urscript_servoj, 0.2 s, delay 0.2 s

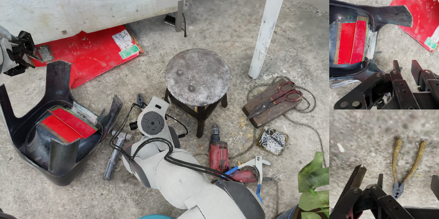R joints 59 34 -18 -116 10 172 6, 530 150 80, 36 19 -91, -50 86 -2, 70. L joints 30 -17 -6 -121 -13 118 128, 507 488 428, 31 -5 -95, 94 -16 31, 24. Camera 82 -26 1226, 41 9 -91, 22 -97 0
servoj([1.0384, 0.5995, -0.3076, -2.0179, 0.1695, 2.9969, 0.1056]) # right
rq_move(52) # right
servoj([0.5320, -0.2886, -0.1030, -2.1057, -0.2271, 2.0598, 2.2282]) # left
rq_move(186) # left

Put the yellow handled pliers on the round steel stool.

servoj([1.0586, 0.6700, -0.3357, -1.9286, 0.1856, 2.9648, 0.1753]) # right
rq_move(51) # right
rq_move(185) # left
